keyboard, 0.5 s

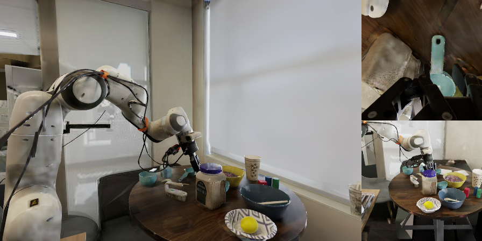R 94 315 819, 36 92 -18, 16 13 98, 38. Camera 390, 0 6 100, 100 0 0

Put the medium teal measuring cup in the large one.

> f39 s4 q1
